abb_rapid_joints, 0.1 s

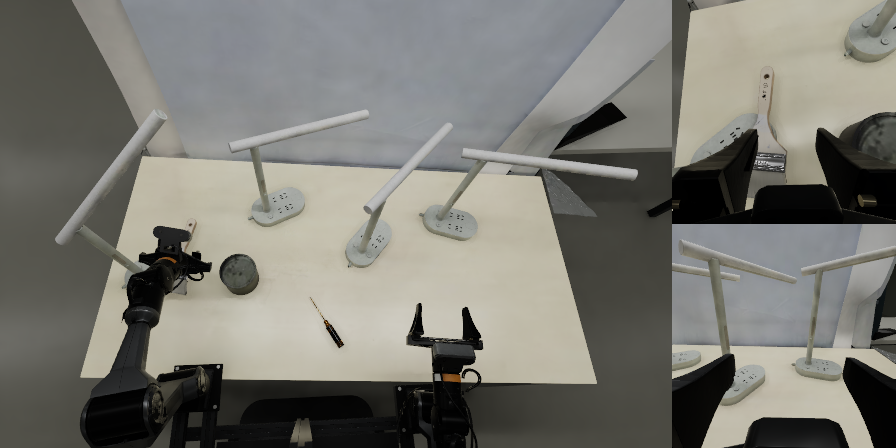R joints -3 7 -1 -1 0 2, 196 -283 252, 100 2 -1, 2 -100 1, 99. L joints 12 73 -40 -9 26 26, 307 356 150, 60 10 -79, -1 -99 -13, 56. Camera 0 9 1066, 43 -4 -90, 8 -99 8
T_ROB_R: MoveAbsJ [-2.8,6.6,-0.9,-0.9,-0.4,2.1], vmax, fine, tool0;
T_ROB_R: g_MoveTo 99.4;
T_ROB_L: MoveAbsJ [12.3,73.3,-40.3,-8.8,25.9,25.6], vmax, fine, tool0;
T_ROB_L: g_MoveTo 55.9;

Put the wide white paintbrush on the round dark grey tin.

T_ROB_L: MoveAbsJ [16.2,84.8,-49.2,-13.9,30.2,34.8], vmax, fine, tool0;
T_ROB_L: g_MoveTo 54.2;
